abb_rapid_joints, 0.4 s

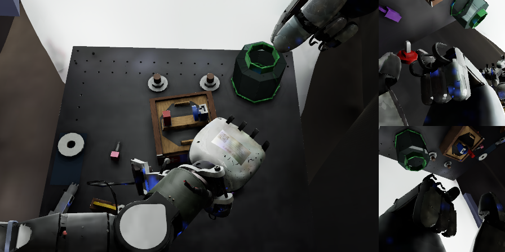R joints 16 -82 114 8 -69 -28, 534 -156 259, -8 97 -24, -73 11 67, 36, tips 40 102 68, 42 40 73, 23 74 2, 36 73 -13, 47 71 -29. L joints 16 -81 43 90 45 -25, 367 -85 113, -10 -44 -89, 89 -45 12, 25, tips 34 -96 76, 32 -43 79, 25 -73 17, 41 -70 5, 56 -67 -8. Camera 165 -14 701, 46 -1 -89, -2 -100 0
T_ROB_R: MoveAbsJ [16.0,-82.2,114.5,8.2,-68.5,-28.3], vmax, fine, tool0;
T_ROB_R: g_MoveTo 36.5;
T_ROB_R: Set_thumb [39.6,102.3,67.5];
T_ROB_R: Set_index [42.5,39.9,73.0];
T_ROB_R: Set_middle [22.8,74.1,1.9];
T_ROB_R: Set_ring [35.9,73.0,-13.0];
T_ROB_R: Set_little [47.2,70.9,-29.0];
T_ROB_L: MoveAbsJ [16.5,-81.4,43.2,89.5,45.4,-24.7], vmax, fine, tool0;
T_ROB_L: g_MoveTo 24.6;
T_ROB_L: Set_thumb [34.2,-95.7,76.0];
T_ROB_L: Set_index [32.2,-42.7,78.7];
T_ROB_L: Set_middle [25.5,-73.2,16.8];
T_ROB_L: Set_ring [40.7,-69.8,4.8];
T_ROB_L: Set_little [56.4,-66.7,-7.6];

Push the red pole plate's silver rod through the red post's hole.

T_ROB_R: g_MoveTo 41.4;
T_ROB_R: Set_thumb [39.7,101.7,67.4];
T_ROB_R: Set_index [42.5,40.6,72.8];
T_ROB_L: MoveAbsJ [11.2,-83.5,48.4,81.8,52.8,-17.1], vmax, fine, tool0;
T_ROB_L: g_MoveTo 0.0;
T_ROB_L: Set_thumb [34.2,-95.8,76.0];
